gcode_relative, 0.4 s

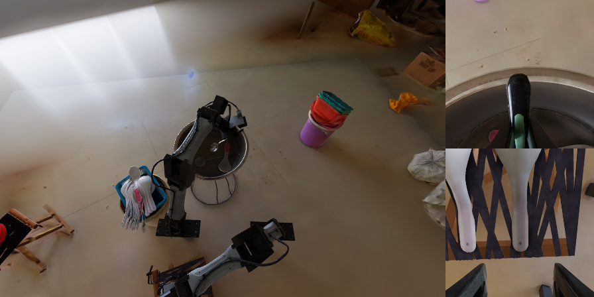R -222 137 418, -6 10 -99, 95 32 -2, 51. L 411 -44 618, 18 -62 -76, -98 -21 -5, 11. Camera -133 8 1352, 52 2 -85, 3 -100 0

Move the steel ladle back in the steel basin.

T1 G91 G1 X-0.4 Y0.2 Z1.3 A0.1 B0.1 C0.0 S51.5
T2 G91 G1 X36.6 Y30.4 Z-29.0 A3.7 B3.3 C12.3 S0.0
